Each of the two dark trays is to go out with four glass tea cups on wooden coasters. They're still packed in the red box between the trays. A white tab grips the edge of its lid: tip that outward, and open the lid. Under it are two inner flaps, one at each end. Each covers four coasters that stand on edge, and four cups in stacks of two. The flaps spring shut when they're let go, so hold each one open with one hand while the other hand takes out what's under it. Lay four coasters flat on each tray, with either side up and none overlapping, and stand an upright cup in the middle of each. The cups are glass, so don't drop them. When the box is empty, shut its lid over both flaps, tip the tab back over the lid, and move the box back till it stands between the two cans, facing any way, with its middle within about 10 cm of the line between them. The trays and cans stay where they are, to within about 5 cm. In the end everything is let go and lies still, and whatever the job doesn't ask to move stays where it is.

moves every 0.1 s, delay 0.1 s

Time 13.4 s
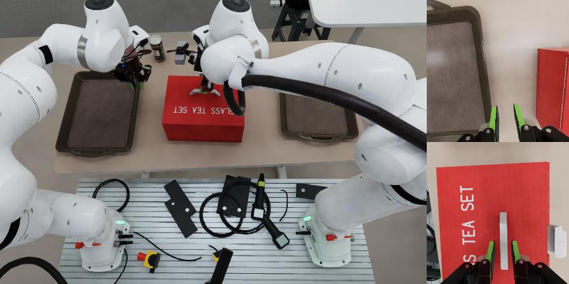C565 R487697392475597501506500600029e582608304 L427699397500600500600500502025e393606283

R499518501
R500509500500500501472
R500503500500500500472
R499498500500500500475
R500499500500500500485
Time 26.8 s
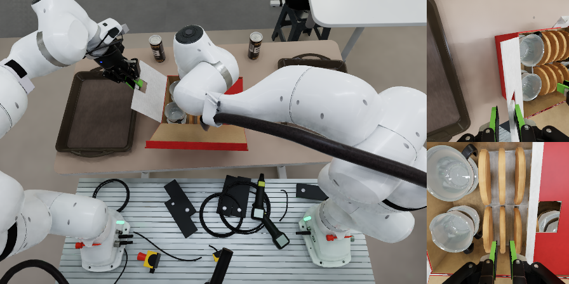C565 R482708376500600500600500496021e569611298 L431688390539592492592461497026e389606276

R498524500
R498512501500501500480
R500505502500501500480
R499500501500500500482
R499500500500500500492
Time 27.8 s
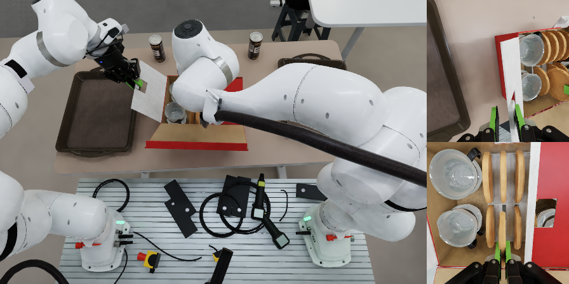C565 R481699376499600500600501496008e570610297 L431688390539592492592461497026e389606276

R511453499500500502493
R524473501501500506493
R532488502501499509493
R536505502501499510493
R534508504500499510493
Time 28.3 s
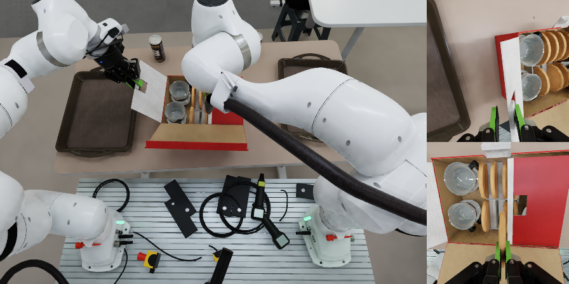C565 R491683377491600500600509496008e573609284 L431688390539592492592461497026e389606276

R533505504500499510493
R534503503501499510493
R534504502501499510493
R534504502501499510493
R534504503501499510493
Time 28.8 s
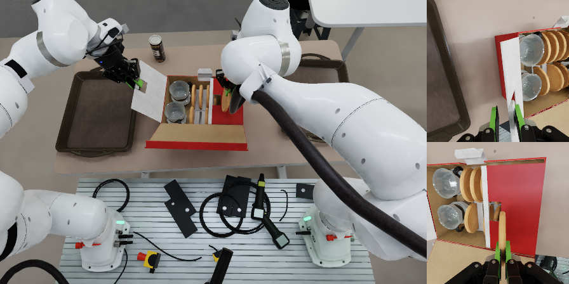C565 R509686380474597500597526498008e578610272 L431688390539592492592461497026e389606276

R533504503501499510493
R533504502501499510493
R534503503501499510493
R534504503501499510493
R533506503500499509493
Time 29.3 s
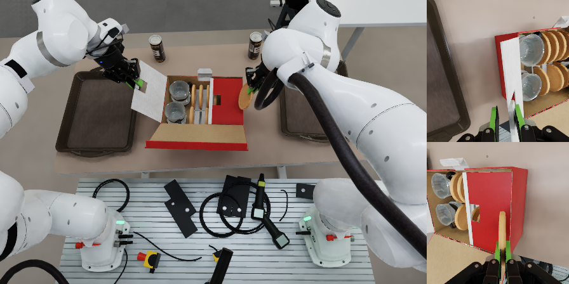C565 R527688382458591500591542499008e583610267 L431688390539592492592461497026e389606276

R532508502500499509493
R532508503501499509493
R531510503501499508493
R531512503500499507493
R530513504500499507493
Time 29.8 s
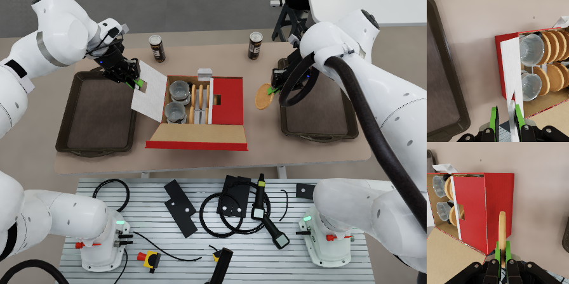C565 R544693384445584499584555501008e587609268 L431688390539592492592461497026e389606276

R531514505500500507493
R531514504501500506493
R530514504501499506493
R530514504500499506493
R531515504500499507493
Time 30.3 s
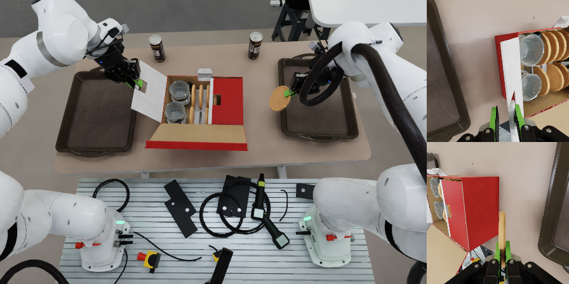C565 R560701386436577499577564501008e591607275 L431688390539592492592461497026e389606276

R531515505501499506493
R531513504501500506493
R531513505500500506493
R531514505500499507493
R530517505500499506493
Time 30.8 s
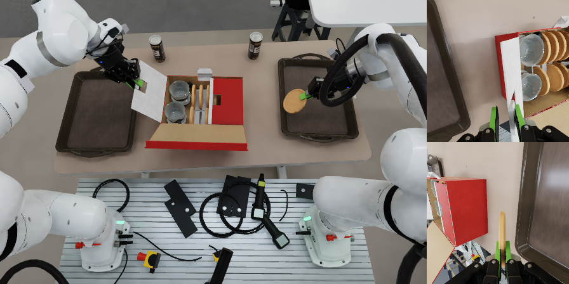C565 R576709389428570498570572501008e595606287 L431688390539592492592461497026e389606276

R527518504500499505493
R515510502501499503493
R508511502
R505514502500500501493
R506518502
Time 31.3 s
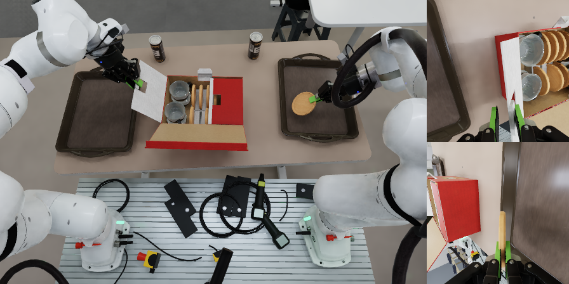C565 R586716390424565497565576502008e599606298 L431688390539592492592461497026e389606276

R506515502
R503505502
R501503501
R500506501
R500509501501500501493
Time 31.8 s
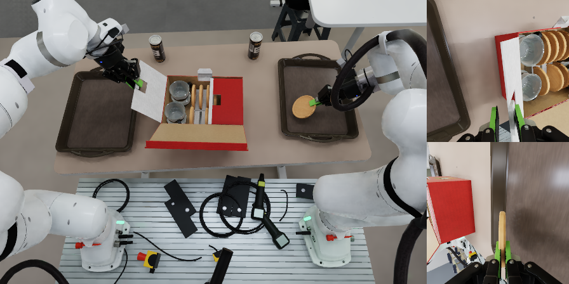C565 R587722390424565497565576502008e600607303 L431688390539592492592461497026e389606276

R500509501
R500507502
R500506502
R500505501
R500503501
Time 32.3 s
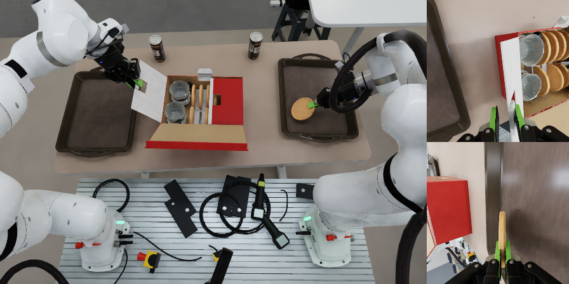C565 R587726390423564497564577502008e601607306 L431688390539592492592461497026e389606276

hold
hold
hold
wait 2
R500500500500500500540
R500501500500500500540
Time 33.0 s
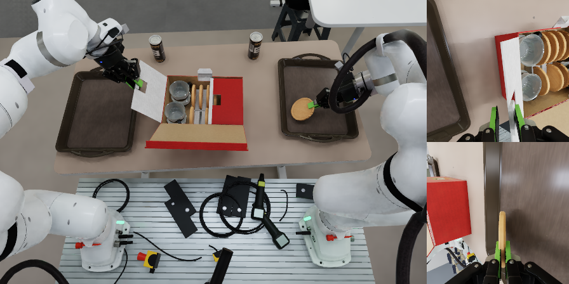C565 R587726390423564497564577503009e601607307 L431688390539592492592461497025e389606276

R501503500500500500540
R502504500500500500531
R510504500500500500521
R518504501500500500512
R519493500
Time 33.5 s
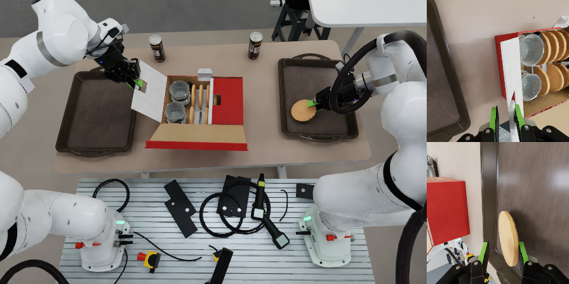C565 R590727391424564498564577503049e601607307 L431688390539592492592461497025e389606276

R512482499
R493466498499500496500
R479458497499501492500
R461460494499501487492
R455468493499501484492
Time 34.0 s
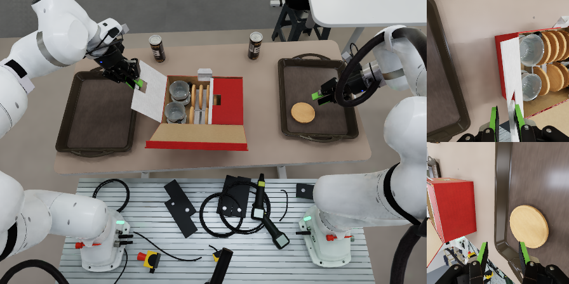C565 R588713391428569498569572502049e599606296 L431688390539592492592461497025e389606276

R457477493499501484491
R462478495499502486500
R469484496499502488494
R470488496499501489500
R469493497500501489493
